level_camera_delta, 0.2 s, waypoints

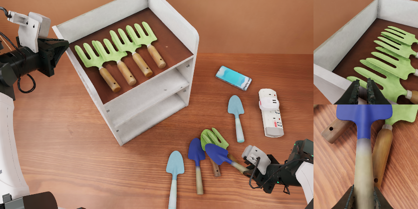R 280 810 185, -46 85 26, 60 8 80, 19. L -257 448 428, 50 39 78, 84 1 -54, 7. Camera 861, -3 87 49, 100 3 0

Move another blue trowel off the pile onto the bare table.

R509477512506499496481 L499507502498501499499
